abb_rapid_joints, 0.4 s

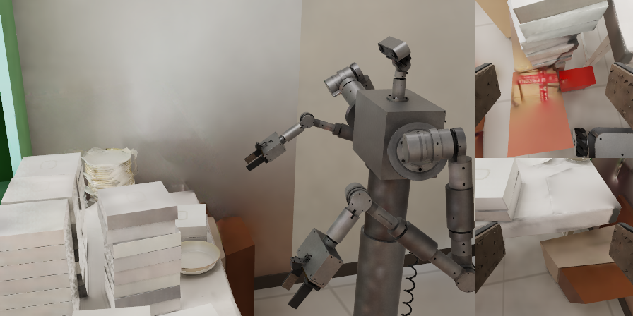R joints 60 -106 -67 -134 31 54 -9, 443 -452 207, 80 -3 -60, -4 -100 0, 78. L joints 94 111 -87 -135 8 93 -11, 441 460 194, 56 4 -83, 2 -100 -4, 78. Torso joints 227. Base. Camera 687 1615 990, -9 -94 -34, -100 9 0
T_ROB_R: MoveAbsJ [60.4,-106.1,-66.7,-134.3,30.8,53.8,-9.5], vmax, fine, tool0;
T_ROB_R: g_MoveTo 78.0;
T_ROB_L: MoveAbsJ [94.0,111.2,-87.2,-134.9,7.7,93.1,-11.4], vmax, fine, tool0;
T_ROB_L: g_MoveTo 77.8;
Set_torso [227.0];
Set_base [0.0,0.0,0.0];

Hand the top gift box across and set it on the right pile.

Set_base [15.9,11.5,0.0];
